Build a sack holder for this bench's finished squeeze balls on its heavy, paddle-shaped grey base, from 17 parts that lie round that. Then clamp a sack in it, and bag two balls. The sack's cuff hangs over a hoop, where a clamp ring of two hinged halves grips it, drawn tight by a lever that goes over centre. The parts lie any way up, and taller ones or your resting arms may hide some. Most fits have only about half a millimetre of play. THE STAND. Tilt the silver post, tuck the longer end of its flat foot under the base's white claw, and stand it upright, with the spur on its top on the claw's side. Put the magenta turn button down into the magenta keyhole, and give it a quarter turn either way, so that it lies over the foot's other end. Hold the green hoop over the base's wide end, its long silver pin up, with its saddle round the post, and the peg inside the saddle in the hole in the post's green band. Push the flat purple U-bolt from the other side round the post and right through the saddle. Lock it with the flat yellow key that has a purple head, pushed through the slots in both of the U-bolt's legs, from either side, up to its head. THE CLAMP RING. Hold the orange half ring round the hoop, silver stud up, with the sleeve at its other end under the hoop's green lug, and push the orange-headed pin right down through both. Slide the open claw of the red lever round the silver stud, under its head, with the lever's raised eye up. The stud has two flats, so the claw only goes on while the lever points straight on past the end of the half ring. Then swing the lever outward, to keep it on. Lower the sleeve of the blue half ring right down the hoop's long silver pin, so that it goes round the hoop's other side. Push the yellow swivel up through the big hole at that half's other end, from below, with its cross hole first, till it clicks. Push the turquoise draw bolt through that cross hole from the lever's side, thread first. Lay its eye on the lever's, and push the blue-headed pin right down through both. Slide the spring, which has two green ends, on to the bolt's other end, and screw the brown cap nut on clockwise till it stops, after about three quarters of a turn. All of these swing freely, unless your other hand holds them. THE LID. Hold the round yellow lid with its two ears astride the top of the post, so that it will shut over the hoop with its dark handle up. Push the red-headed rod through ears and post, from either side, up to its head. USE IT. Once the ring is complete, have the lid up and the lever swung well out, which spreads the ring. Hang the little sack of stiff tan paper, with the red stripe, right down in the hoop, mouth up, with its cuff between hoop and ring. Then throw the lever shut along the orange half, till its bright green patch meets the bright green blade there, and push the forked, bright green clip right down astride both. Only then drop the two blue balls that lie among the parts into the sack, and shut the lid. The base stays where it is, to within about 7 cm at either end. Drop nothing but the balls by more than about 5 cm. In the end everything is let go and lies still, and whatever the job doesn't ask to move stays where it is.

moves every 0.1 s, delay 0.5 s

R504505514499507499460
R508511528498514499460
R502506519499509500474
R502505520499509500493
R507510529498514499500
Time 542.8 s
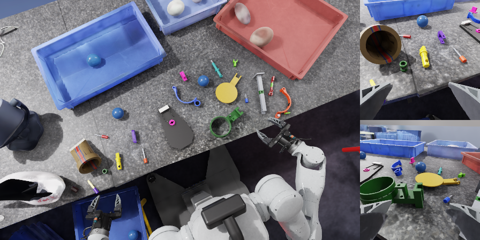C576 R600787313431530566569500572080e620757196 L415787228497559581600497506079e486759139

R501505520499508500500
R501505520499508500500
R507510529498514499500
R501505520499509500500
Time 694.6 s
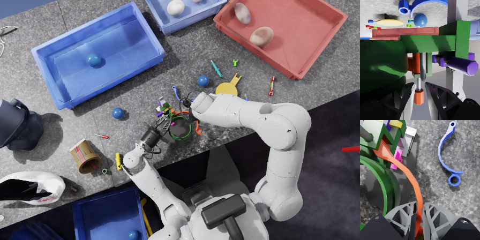C576 R513778322485598516563497578007e569659282 L485770320561502579421496561013e494780207

L499485497496500505500
L500484498497501505500
L499484497496500505500
L498482498497500505500e472495501
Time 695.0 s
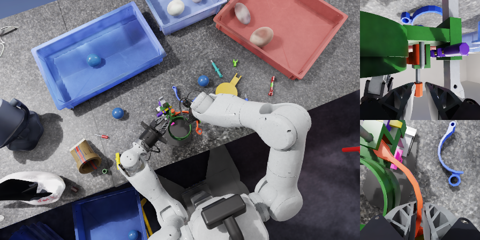C576 R513778322485598516563497578007e569659282 L483766318559519579420496560013e489780207

L500488499499501503500e479497499
L501494500
L502496500
L501496500
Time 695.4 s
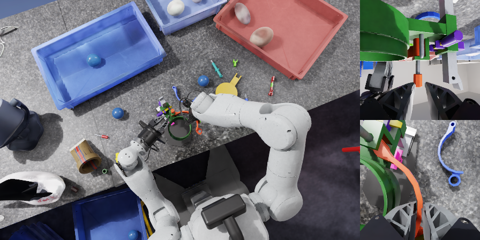C576 R513778322485598516563497578007e569659282 L482761317556531576420496560013e479779207

L501496500
L501496500
L501497500
hold
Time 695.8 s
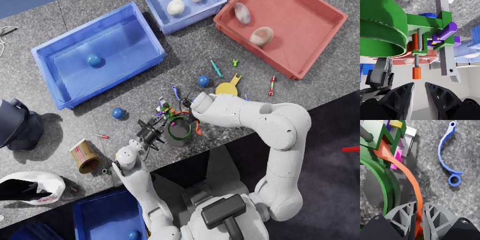C576 R513778322485598516563497578007e569659282 L482758316556534576421495561013e474778207

hold
hold
hold
hold
hold
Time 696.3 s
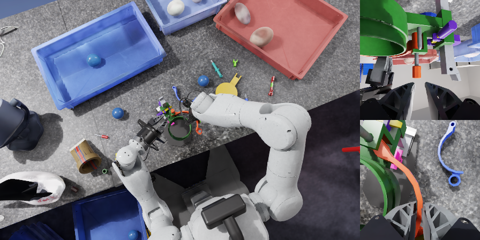C576 R513778322485598516563497578007e569659282 L482758316556534576421494561013e474778207

R500500500499500500495
R500500500498500501495
R500501500
hold
R499500501
R499500500
R499500499
R500500498
R501500498
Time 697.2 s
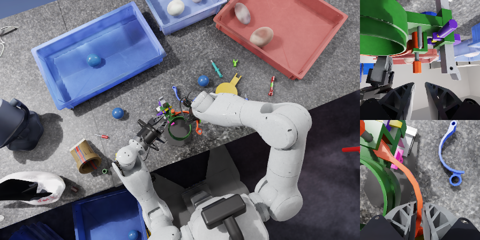C576 R513778322484598514563499578007e570660283 L482758316556534576421494561013e474778207

R501500499
R501500501
hold
R500500500
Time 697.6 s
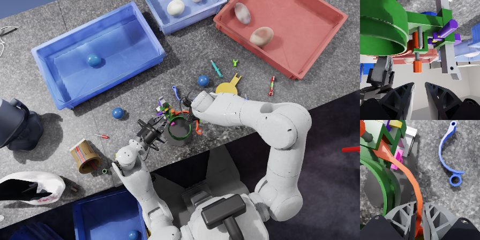C576 R513778322484598514563499578007e570660283 L482758316556534576421494561013e474778207

hold
hold
hold
hold
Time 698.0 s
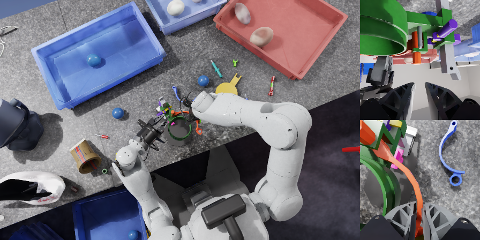C576 R513778322484598514563499578007e570660283 L482758316556534576421494561013e474778207

hold
R499500500500500500514
R500500500500500500511
R500500499499500500507
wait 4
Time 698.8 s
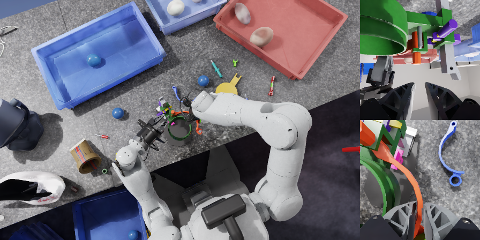C576 R513778322484598514563499578017e570660283 L482758316556534576421494561013e474778207

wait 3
R504478497
R508456495
R517468505503493497500
R527492513505487493500
R523504507502492494500
R523504507501492495500
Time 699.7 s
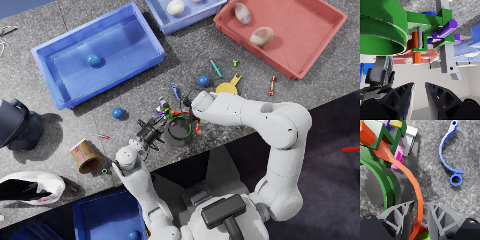C576 R514776321485598512563500578017e572659282 L482758316556534576421494561013e474778207

R530505511502487493500
R523504509502492495500
R523505508502492494500e501499498
R530506511503487492500e501498498
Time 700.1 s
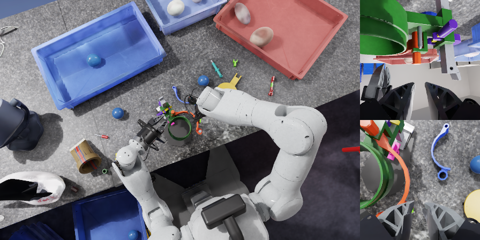C576 R522769324489598515553493584017e578655279 L482758316556534576421494561013e474778207

R523504509502491494500
R522503508502491494500
R529504513503487492500
R523504509502492495500
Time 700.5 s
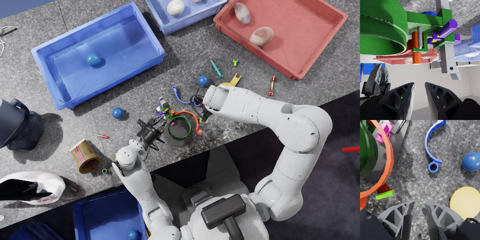C576 R532771328495598517538486592017e581656280 L482758316556534576421494561013e474778207

R522504508502492495500
R529504512503487493500
R523503508502491494500
R523503508502492494500
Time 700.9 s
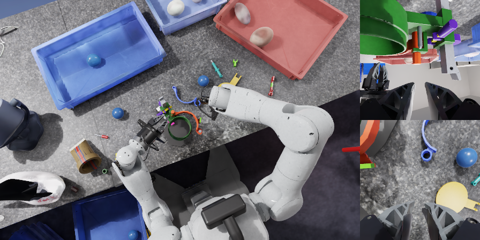C576 R541772332502598520522480595017e581656279 L482758316556534576421494561013e474778207

R528504512502487493500
R523504508501492494500
R523504508502492494500
R529505512503487492500
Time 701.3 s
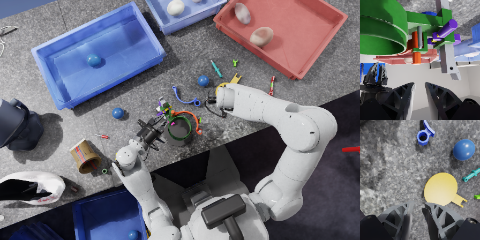C576 R553774337508597524505475597017e583656279 L482758316556534576421494561013e474778207

R524505507502491494500e506502501
R523505507502491494500e507502502
R528507510502487493500
R522506506501492495500
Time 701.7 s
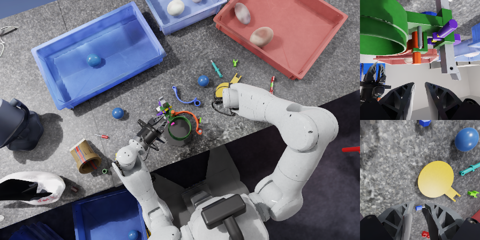C576 R562775341512595529487472595017e584656279 L482758316556534576421494561013e474778207

R523507506502492494500
R528508512503487492500
R523507506501492494500
R523507506501491494500
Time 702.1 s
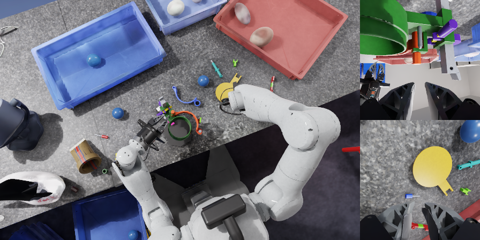C576 R572777346516592536467471590017e585656280 L482758316556534576421494561013e474778207

R528508511502486492500
R524508505501492494500
R523508506502492494500e506506506
R527509511503487492500e507509508
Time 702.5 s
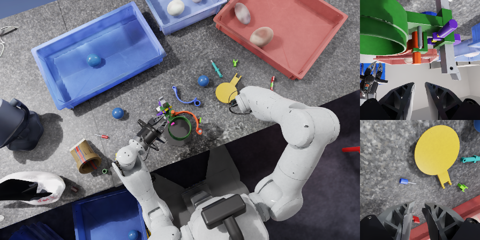C576 R582780350519589541454472584017e585658281 L482758316556534576421494561013e474778207

R523509505501492494500
R522509506501492494500
R527510512503487493500
R523509506501492494500
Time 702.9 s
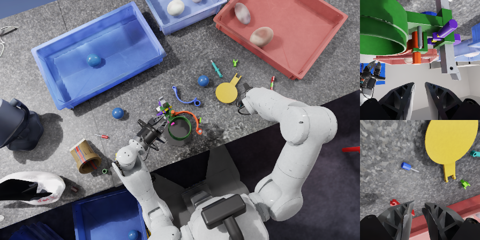C576 R590782355520585548437473573017e585659283 L482758316556534576421494561013e474778207

R523511505501492494500
R525513511503487492500
R524511505501492494500
R523512505501492494500e508514509
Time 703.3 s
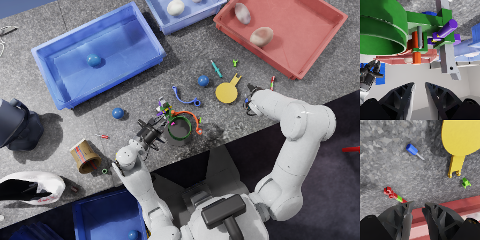C576 R600785359519581555423478560017e586663286 L482758316556534576421494561013e474778207

R526514512503487492500
R522513505501492494500
R521512504501493494500
R520512509502489494500
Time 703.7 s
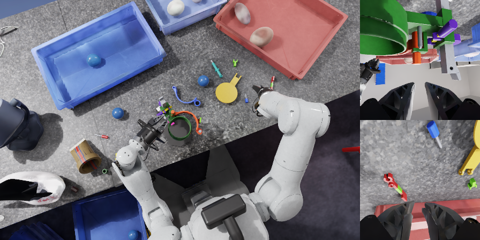C576 R609790362519579559415484550017e587669291 L482758316556534576421494561013e474778207

R524514506501491494500
R518512506501494495500
R512510507501496497500
R509509506501497498500
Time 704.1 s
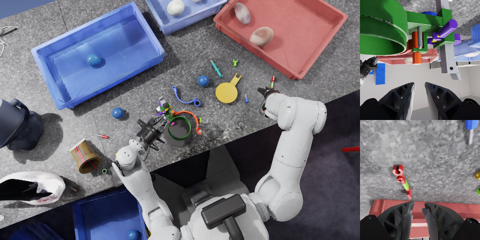C576 R616794365517575564408490537017e589674294 L482758316556534576421494561013e474778207

R507507505501497498500
R504506504500497498500
R503504503
R503504503500498499500e507504500
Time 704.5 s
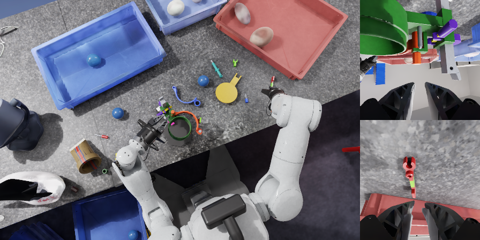C576 R624799369514572568403496525017e591682297 L482758316556534576421494561013e474778207

R503504502e507504500
R503503502
R502503503501499500500
R502503502
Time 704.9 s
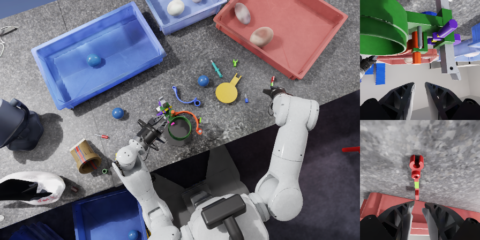C576 R626801371514571569402498522017e592685299 L482758316556534576421494561013e474778207

R501502500
hold
hold
hold
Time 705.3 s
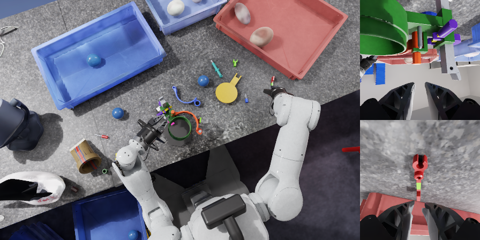C576 R627802372513571569402499520017e593687299 L482758316556534576421494561013e474778207

R500511505499499499500
R501520508
R501517504
R502513504
R502512508
R503511508
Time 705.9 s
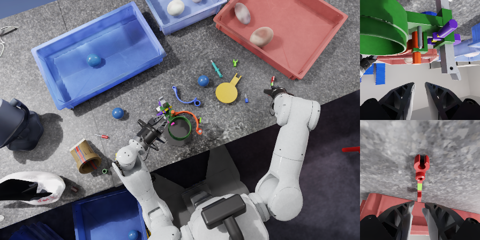C576 R627804373513571570402499519017e594689299 L482758316556534576421494561013e474778207

R503509506
R502507504
R501506503
R501505503
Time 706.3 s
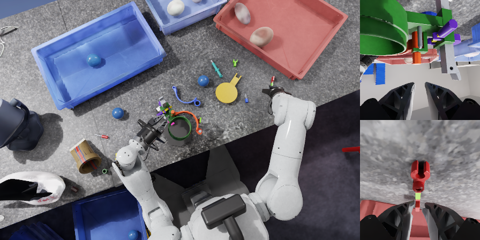C576 R628810376513571569402500518017e594695301 L482758316556534576421494561013e474778207

R502504503
R502504503
R502504503
R501504503
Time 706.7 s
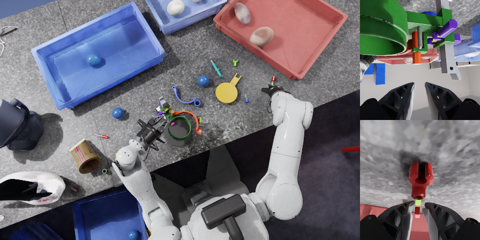C576 R628812378513571569402500518017e595699302 L482758316556534576421494561013e474778207

R501503501500500500484
R501501499500500500484
R501501499500500500494
R500501499500500500494
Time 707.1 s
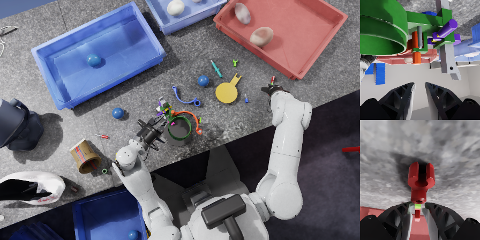C576 R629814380513571569402500518017e595701302 L482758316556534576421494561013e474778207

R500501499500500500494
hold
hold
hold
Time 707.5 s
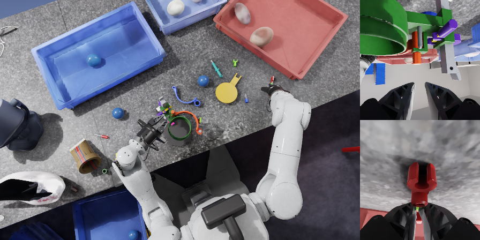C576 R629814380513571569402500518008e595701302 L482758316556534576421494561013e474778207

hold
R496480498500498500494
R491460496500496500494
R481458497502491498494
R472469494503486497494
R478483492501489498494e496482495
R480484492501489498494e497483495
R475480491502487498494
R479484493501489498494
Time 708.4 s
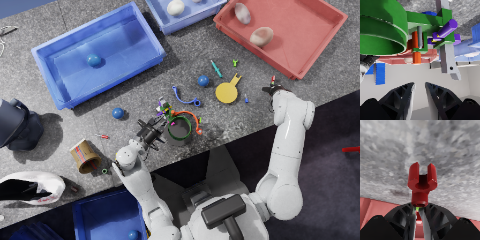C576 R625804378509571570401501511008e593693301 L482758316556534576421494561013e474778207

R478483493502489498494
R474481491502487497494
R479484493501489498494
R479483493502489498494
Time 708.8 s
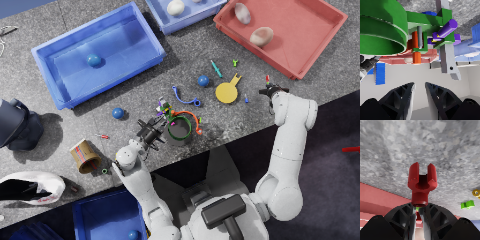C576 R615798374497570572400504492008e590685299 L482758316556534576421494561013e474778207

R475481490502487497494
R479484492502489497494
R479483493502489497494e495485492
R474481490501486497494e494483490
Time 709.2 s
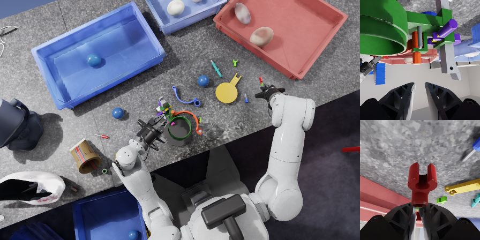C576 R605793370487569571403507476008e585680297 L482758316556534576421494561013e474778207

R479481495502490499494
R479482494502489498494
R474482489502486497494
R479484493502489498494
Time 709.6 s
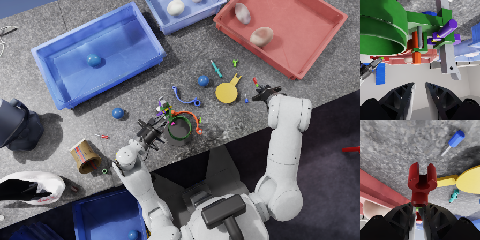C576 R596788365478569569410512459008e581675295 L482758316556534576421494561013e474778207

R480484493502489498494e495487490
R475481490502487497494e495484488
R479482494502490498494
R477482494503489498494
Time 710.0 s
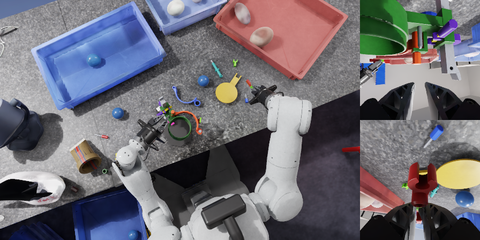C576 R585781361467568565419515443008e577670292 L482758316556534576421494561013e474778207

R473481490502486498494
R479483492502489498494e498487488
R480482493503489498494e501486487
R473480490502486498494
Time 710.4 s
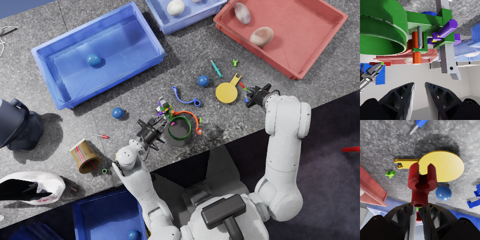C576 R577776357459569560430518431008e574665288 L482758316556534576421494561013e474778207

R477483493502489498494
R478483493502489498494
R474482489502486498494e503485484
R478483493502489498494e508486486
